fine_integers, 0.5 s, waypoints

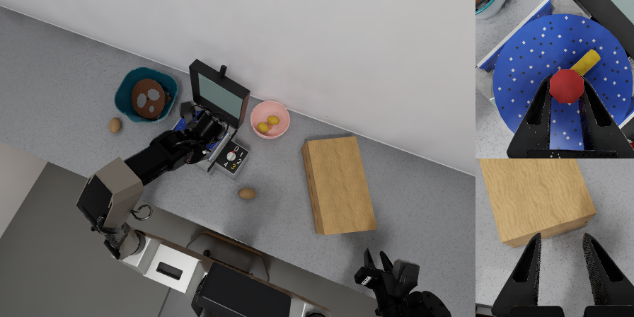R 259 -342 215, 75 14 -64, 18 -98 0, 39. L 409 267 190, 53 35 -77, 56 -83 1, 24. Camera 204 38 907, 22 9 -97, 38 -92 0
25895,-34173,21465,-27698,-2496,-12880,3906,40911,26652,19012,-26652,-8256,-9587,2382

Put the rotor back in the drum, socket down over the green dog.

25896,-34175,21456,-27703,-2486,-12858,4050,40894,26554,17606,-26708,-8273,-9595,0
